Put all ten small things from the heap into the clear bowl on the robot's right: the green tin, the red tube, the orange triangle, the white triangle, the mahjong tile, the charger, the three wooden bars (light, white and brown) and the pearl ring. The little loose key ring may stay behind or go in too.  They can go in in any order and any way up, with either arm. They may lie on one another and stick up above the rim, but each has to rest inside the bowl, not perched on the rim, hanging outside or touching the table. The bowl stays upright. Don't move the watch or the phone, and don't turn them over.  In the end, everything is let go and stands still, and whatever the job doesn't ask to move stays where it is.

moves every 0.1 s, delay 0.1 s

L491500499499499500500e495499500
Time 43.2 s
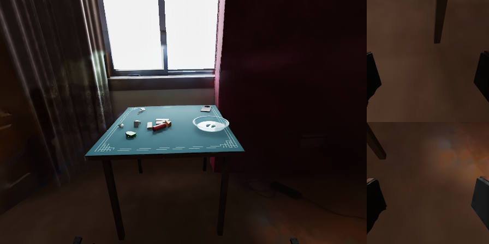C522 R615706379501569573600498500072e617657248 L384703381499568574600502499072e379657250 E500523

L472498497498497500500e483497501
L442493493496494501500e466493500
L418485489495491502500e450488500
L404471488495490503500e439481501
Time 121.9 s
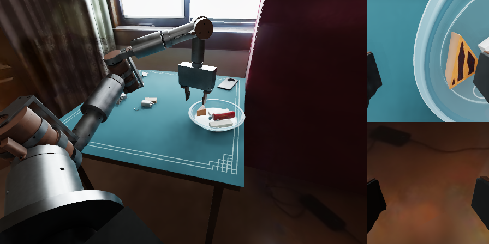C536 R684706270548569555577497437072e602657168 L506598423499600501590501457071e437550402 E541537

L381498560499472500500e420516498
L393501541499475500500e431515493
L428502521499484500500e455511493
L471501507500494499500e482505496
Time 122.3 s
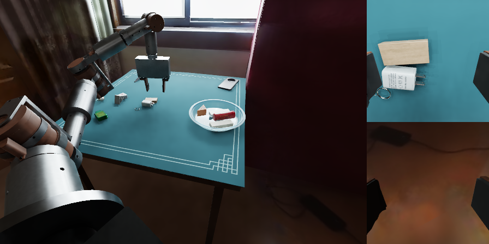C536 R683706271547569555577497437072e602657168 L460597445499600500600501493071e408555401 E541537

L495501502
hold
hold
hold
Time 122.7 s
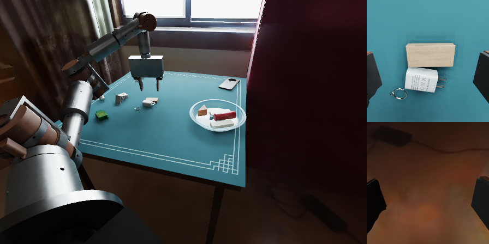C536 R684706270548569555577497437072e602657168 L457597446500600500600500496071e404557401 E541537

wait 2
L501505499
L502511499
L502514500499500501500
L501513500
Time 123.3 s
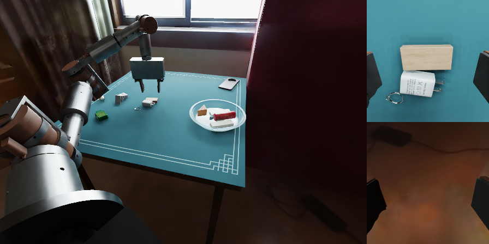C536 R684706271548569555577497437072e602657168 L458600446500600500600500495071e404557400 E541537

L500513499
L500514499
L499513500
L499511500
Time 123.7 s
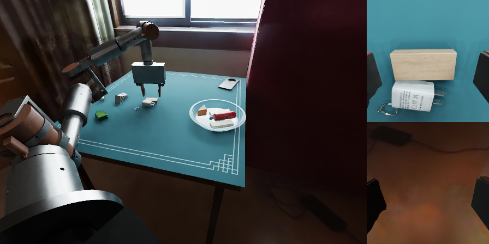C536 R684706271548569555577497437072e602657168 L458605446499600500600501495071e403559400 E541537

L499509500
L500508500
L500505500500500500493
L500503500500500500493
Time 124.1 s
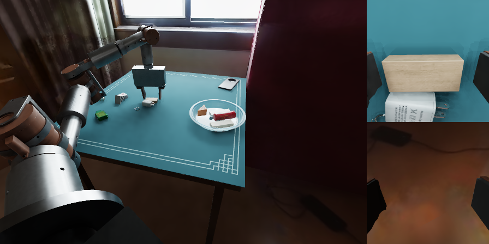C536 R684706271548569555577497437072e602657168 L458609446499600500600501495069e402560400 E541537

L500502500500500500486
L499501500500500500486
L500500500500500500486
L500500500500500500493
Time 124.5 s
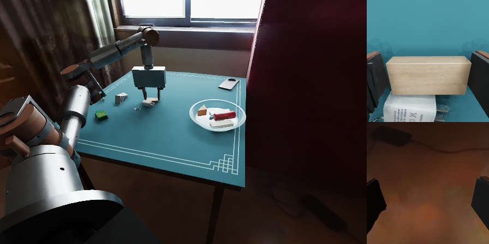C536 R684706271548569555577497437072e602657168 L458609446499600500600501495060e402560400 E541537

L500500500500500500493
L500500500500500500493
hold
L500497500
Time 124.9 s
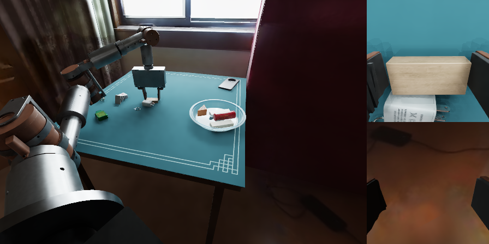C536 R684706271548569555577497437072e602657168 L458609446499600500600501495060e402560400 E541537

L500493500
L500489500
L500487500
L501486500
L501485500
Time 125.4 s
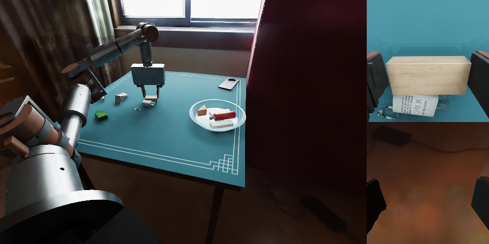C536 R684706271548569555577497437072e602657168 L457605445499600500600501496060e403559400 E541537

L501490500
L501496500
hold
hold
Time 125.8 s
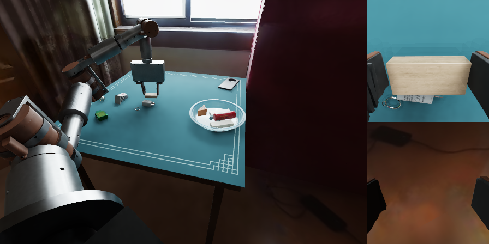C536 R684706271548569555577497437072e602657168 L458602445499600500600501496060e405558401 E541537

hold
L509499499500499500490e508498502
L535497496500497500490e526494505
L567495490500494500490e550488508
L592493479499493500490e570483506
L605493468499492500490e582481499
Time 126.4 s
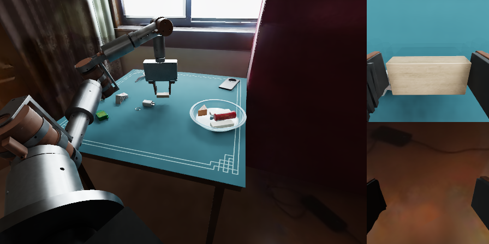C536 R684706270548569555577497437072e602657168 L478600442499600499600501503060e419555402 E541537

L609493457500491500490e586481491
L603494449501491501490e583483482
L588496447501492501490e573486477
L567498454501494500490e555490478
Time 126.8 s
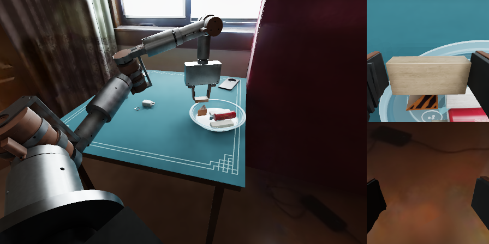C536 R684706270548569555577497437072e602657168 L522598425499600499598501518060e452548399 E541537

L539499471501497500490e533494485
L514499489e513497494
L503500498
hold
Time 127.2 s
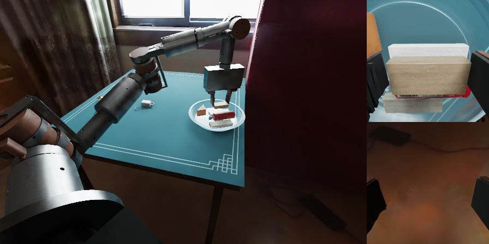C536 R684706271548569555577497437072e602657168 L536598414500600500598500522060e466545394 E541537

hold
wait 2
L500505500
L500509501
L500510501
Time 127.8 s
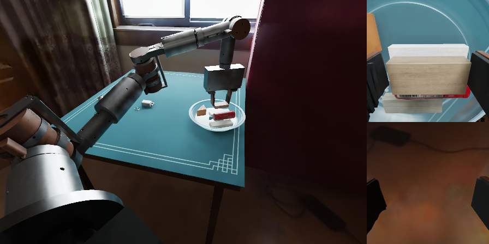C536 R684706270548569555577497437072e602657168 L537598414500600500598500522060e466545394 E541537

L499510501
L499509501
L500507501
L500505500
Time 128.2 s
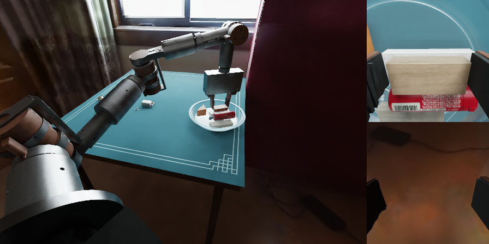C536 R684706270548569555577497437072e602657168 L536602415500600500598500522060e465547395 E541537

L500505500
L500504500500499500514
L500502500500499500507
hold
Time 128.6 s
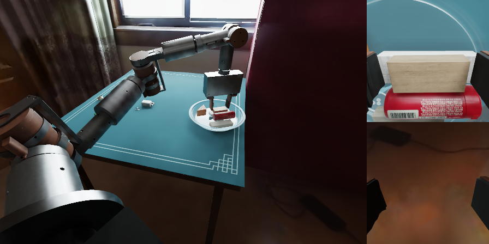C536 R684706270548569555577497437072e602657168 L537604415500600500597500523068e465548395 E541537

hold
hold
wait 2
L500494500
L500488500
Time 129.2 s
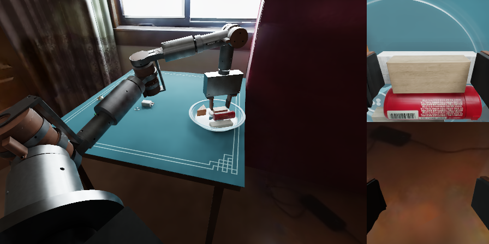C536 R684706270548569555577497437072e602657168 L536604415500600500597500523067e465548395 E541537

L500486500
L500488500
L500493500500500500493
L501496499500500500493
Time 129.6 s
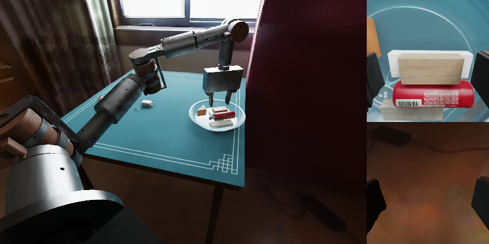C536 R684706270548569555577497437072e602657168 L536600416499600500597500524065e465546394 E541537

L501498500
hold
hold
hold
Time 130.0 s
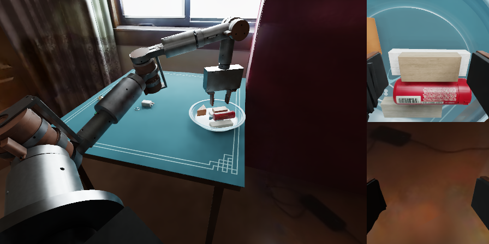C536 R684706270548569555577497437072e602657168 L536599416500600500597500524061e465546394 E541537

L496499501e497500502
L485498505498499500500e487501506
L470497512497497500500e474503512
L455496518497496500500e459505516
L441494520497495499500e446508518
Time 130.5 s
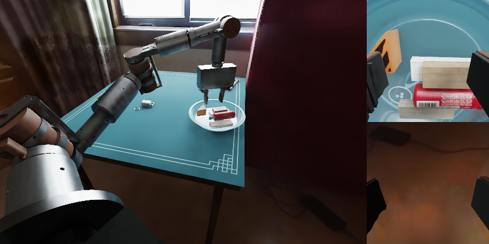C536 R684706270548569555577497437072e602657168 L527598418499600497597502525061e457547397 E541537

L429493520497493499500e435511517
L419494518497492499500e427513513
L411495515497492498500e420515507
L405495510498491498500e415518499
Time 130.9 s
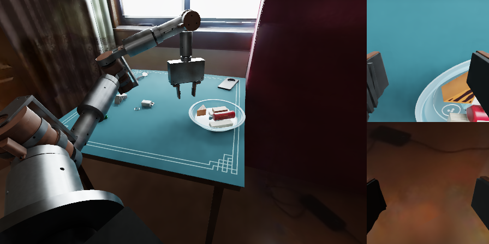C536 R684706271548569555577497437072e602657168 L496595426501600493594502534061e430551402 E541537

L401497503500490499500e415520490
L401499496501489499500e416522482
L403501489502489499500e420523474
L408503483502490500500e427523467
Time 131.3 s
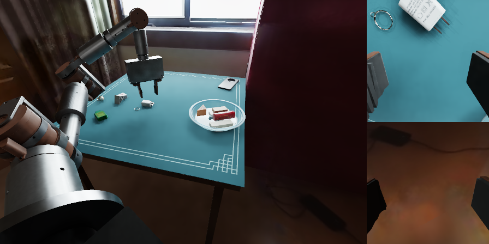C536 R684706271548569555577497437072e602657168 L454594425503600494588500548061e395559397 E541537

L415505478502490501500e435522463
L425506475503490502500e444520462
L437506475503490502500e455519463
L450505478502492501500e465515468
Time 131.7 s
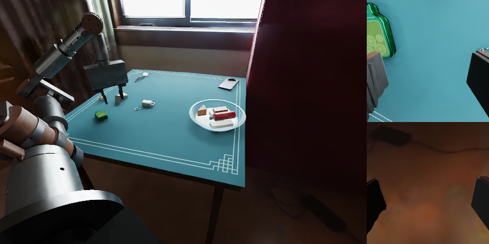C536 R684706271548569555577497437072e602657168 L420595415501600498580500560061e369568382 E541537

L464504482502494502500e475510475
L480503489501497501500e486506485
L492501496e495503494
L498500499
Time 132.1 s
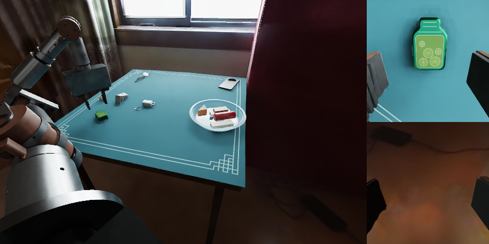C536 R684706271548569555577497437072e602657168 L407597409500600500576500565061e360572373 E541537

hold
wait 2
L501506500
L502512500
L501514500500501500500
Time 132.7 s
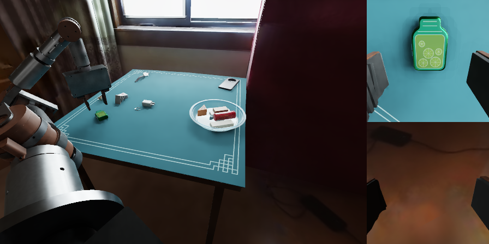C536 R684706271548569555577497437072e602657168 L408598408500600500576500565061e359572372 E541537

L501514501500502500500
L500510500
L499509499
L500511500
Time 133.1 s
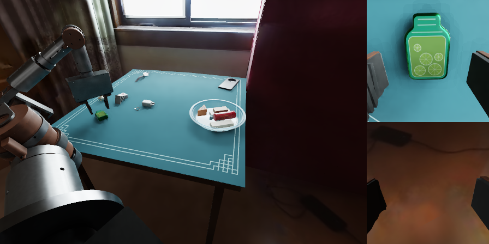C536 R684706271548569555577497437072e602657168 L408603409500600500577500564061e357572370 E541537

L499511500
L499509500e494494493
L499508500500500501493e495494494
L498508499500500501493
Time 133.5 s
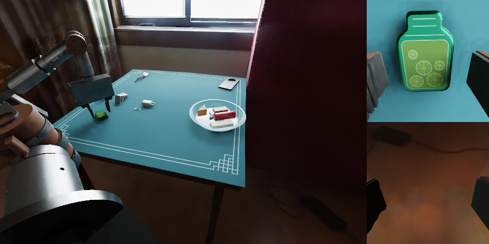C536 R684706271548569555577497437072e602657168 L408607409500600500577500564059e355571367 E541537

L500505499500500500486
L500503500500500500488
L500501500500500500486
L500500500500500500486
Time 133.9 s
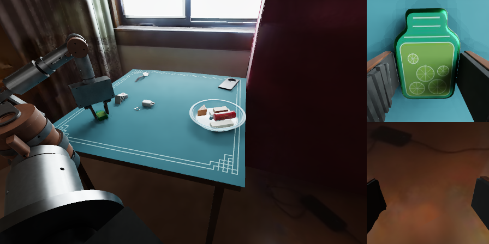C536 R684706271548569555577497437072e602657168 L408609409500600500577500564043e354571366 E541537

L500500500500500500486
L500500500500500500493
L500500500500500500493
L500500500500500500493
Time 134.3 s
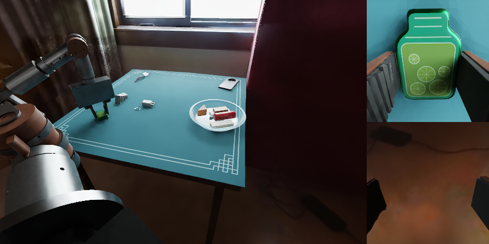C536 R684706271548569555577497437072e602657168 L408609409500600500577500564042e354571366 E541537

hold
L500497500
L500493500
L500489500
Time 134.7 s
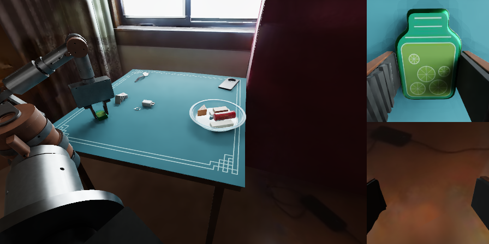C536 R684706271548569555577497437072e602657168 L408609409499600500577500564042e355571367 E541537

L500487500
L501486501
L501489501
L501495500
